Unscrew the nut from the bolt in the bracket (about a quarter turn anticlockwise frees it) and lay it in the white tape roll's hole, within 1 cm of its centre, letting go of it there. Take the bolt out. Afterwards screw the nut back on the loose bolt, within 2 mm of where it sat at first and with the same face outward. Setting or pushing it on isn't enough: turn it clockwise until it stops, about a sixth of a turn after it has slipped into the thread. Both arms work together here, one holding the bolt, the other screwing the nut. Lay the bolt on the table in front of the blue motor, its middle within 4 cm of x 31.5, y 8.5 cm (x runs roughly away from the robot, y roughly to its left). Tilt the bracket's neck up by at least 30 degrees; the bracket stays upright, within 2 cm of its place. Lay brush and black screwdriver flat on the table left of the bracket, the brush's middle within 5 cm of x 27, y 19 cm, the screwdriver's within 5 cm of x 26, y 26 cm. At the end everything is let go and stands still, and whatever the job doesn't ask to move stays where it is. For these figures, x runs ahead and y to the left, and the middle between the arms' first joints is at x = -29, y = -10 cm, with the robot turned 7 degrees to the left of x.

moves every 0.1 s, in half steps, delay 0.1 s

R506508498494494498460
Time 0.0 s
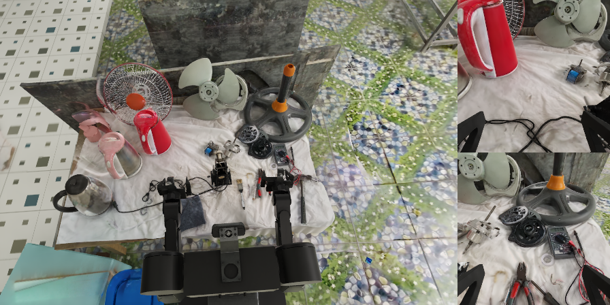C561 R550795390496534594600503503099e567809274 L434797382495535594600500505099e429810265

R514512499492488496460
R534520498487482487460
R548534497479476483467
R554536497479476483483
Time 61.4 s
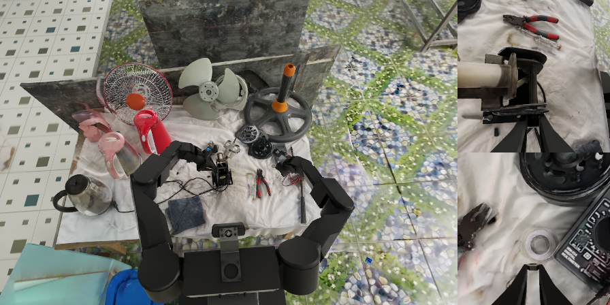C561 R561837414464587533570502572012e605757336 L480810398567572483511468406012e417736354

R517488517
R515488515
R515488515
R515486515
R513490513
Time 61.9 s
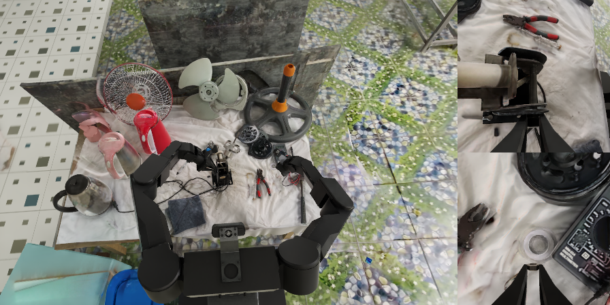C561 R561836414464587534570501571012e605757336 L480810398567572483511468406012e417736354

R510492509
R508494506
R504494506
R504494504
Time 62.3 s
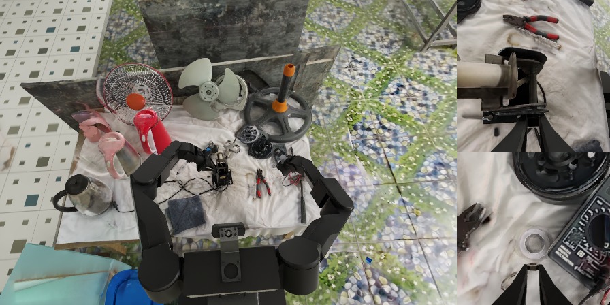C561 R562836415465587534571501571012e605757336 L480810398567572483511468406012e417736354

R504494504
R502494504
R502496502
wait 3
R496504504
R492510508
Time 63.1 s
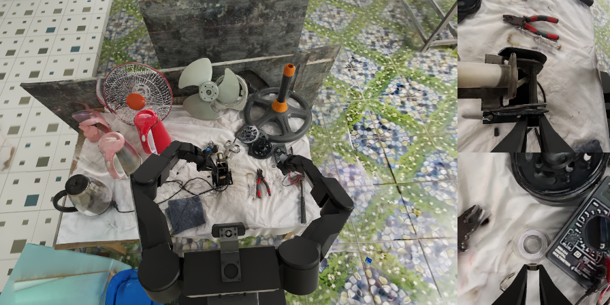C561 R563836415465587535571500571012e604757337 L480810398567572483511468406011e417736354

R487516511
R477518511
R473518508
R482516507
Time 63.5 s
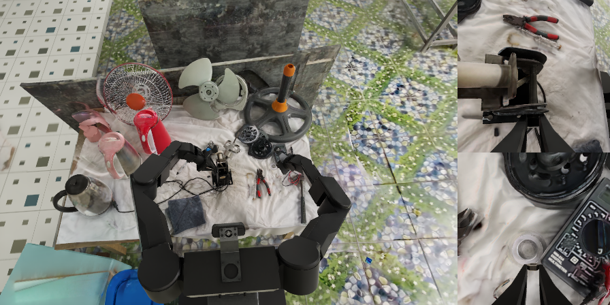C561 R561838418465587536572500570012e602758338 L480810398567572483511468406011e417736354

R488518503
R488520499
R488520497
R488520495
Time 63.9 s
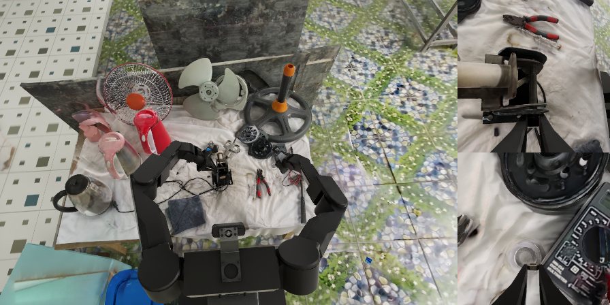C561 R561839419465586536572500569012e600759339 L480810398567572483511468406011e417736354

R488518495
R488516493
R488516491
R488516491
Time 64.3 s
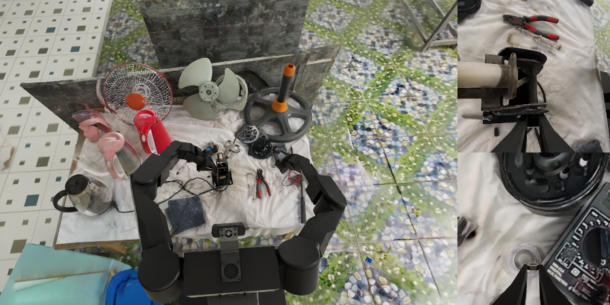C561 R561839420465586537572500569012e599759340 L480810398567572483511468406011e417736354

R488516491
R488516491
R488516491
R489514489
R490512491
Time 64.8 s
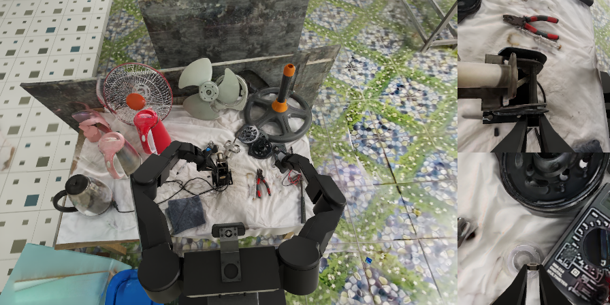C561 R560839420465586537572500569012e599759340 L480810398567572483511468406011e417736354

R492512492
R492512492
R492512492
R492512492
R492512492
R492510492
R492512492
R492510492
R492510492
R492510492498498500515
R492510492498498500515
R492510492498498500512
R498512492
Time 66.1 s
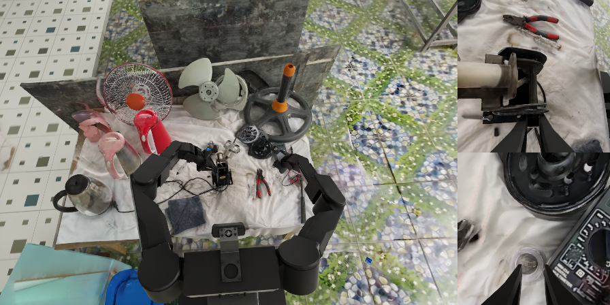C561 R559839420464586536571500570023e599759340 L480810398567572483511468406011e417736354

R500512492
R500510492
R500510492
R500510492
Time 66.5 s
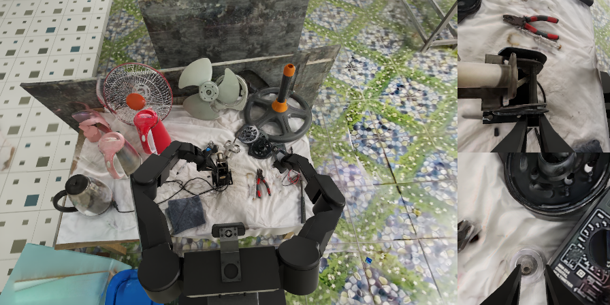C561 R559839420464586536571500570024e599759341 L480810398567572483511468406011e417736354

R500510492
R500510492
R500508492
R500498492
R500488492
R497458490498500502491
R493430490500502504490
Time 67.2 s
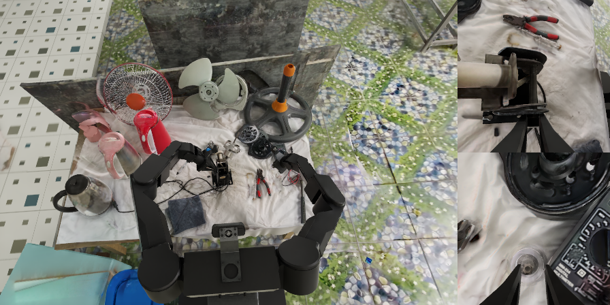C561 R557839418466588533571501570021e600758339 L480810398567572483511468406011e417736354

R483400485503508514494
R473384482503514522500
R450390471502516528500
R430400464502516532500
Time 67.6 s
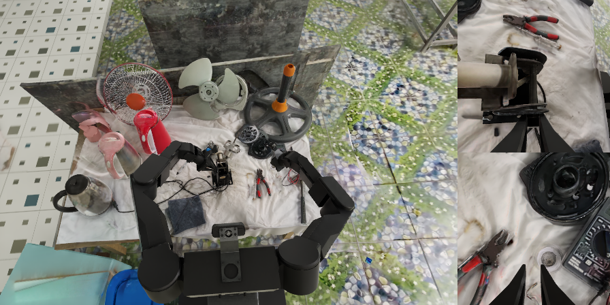C561 R550822415460584536578511562015e606758334 L480810398567572483511468406011e417736354

R418414455500514532500
R418418455500516532500e510536463
R430428464500514528500e502538468
R428440468500512526500
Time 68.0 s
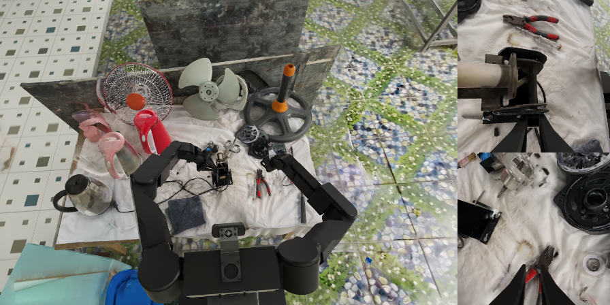C561 R537812408451578539582526552015e608762329 L480810398567572483511468406011e417736354

R421446473501510524500
R447456481503504518500
R453462483503506518500
R453464487501514520500
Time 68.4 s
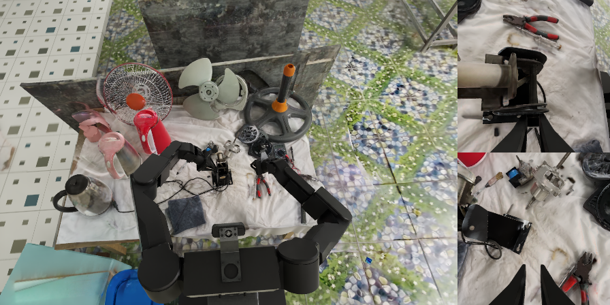C561 R525806403445572543582537543015e604769328 L480810398567572483511468406011e417736354

R427458476501510524500
R445464481501502518500
R453466487501504518500
R454472497499514518500
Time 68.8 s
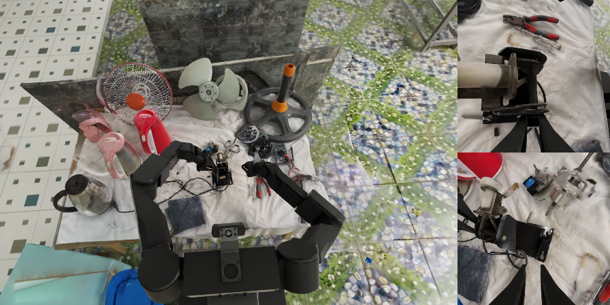C561 R514802400441566546580546537015e599775328 L480810398567572483511468406011e417736354

R425470486499512524500
R445472487501504518500e460538496
R456482499501502512500e462530500
R465490518502510508500
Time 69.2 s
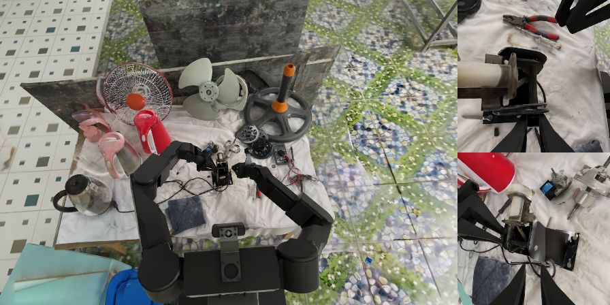C561 R501800397436561547577555533015e590781329 L480810398567572483511468406011e417736354

R451492515500508508500
R465492512502504506500
R487502519
R495512520
